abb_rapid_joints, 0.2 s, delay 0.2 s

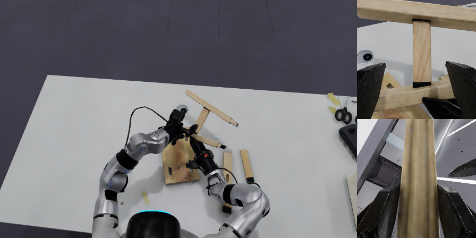R joints -73 -55 114 -11 -13 51 -43, 390 -84 155, 87 49 7, -31 44 84, 34. L joints -77 20 -32 21 -88 54 31, 419 -61 227, 67 -57 -47, -54 -81 21, 60. Camera -30 -50 1043, 49 3 -87, 6 -100 0
T_ROB_R: MoveAbsJ [-72.6,-55.3,114.0,-11.4,-12.8,51.0,-42.9], vmax, fine, tool0;
T_ROB_R: g_MoveTo 33.9;
T_ROB_L: MoveAbsJ [-77.0,19.9,-32.3,21.5,-88.0,54.1,31.1], vmax, fine, tool0;
T_ROB_L: g_MoveTo 59.8;

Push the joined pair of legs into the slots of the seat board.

T_ROB_R: MoveAbsJ [-74.0,-55.0,115.5,-9.0,-15.1,51.3,-43.2], vmax, fine, tool0;
T_ROB_R: g_MoveTo 0.1;
T_ROB_L: MoveAbsJ [-80.4,17.0,-33.7,26.6,-85.1,52.0,28.6], vmax, fine, tool0;
T_ROB_L: g_MoveTo 60.5;
